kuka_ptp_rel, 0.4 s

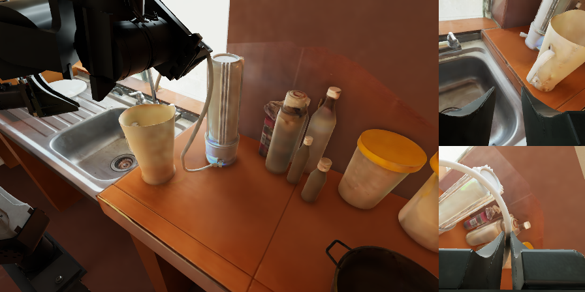R joints -53 83 94 -23 -65 -64, 344 -450 392, 97 21 -9, 20 -57 80, 7. L joints -56 67 35 30 -22 -13, 267 -60 191, 83 -55 -4, -53 -82 21, 33. Camera 28 -679 501, 66 39 -64, 53 -84 4

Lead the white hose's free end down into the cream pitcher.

R: PTP_REL {A1 0.85, A2 -1.64, A3 -1.65, A4 -3.62, A5 1.34, A6 -5.91}
R: GRIP(0.0)
L: GRIP(34.3)
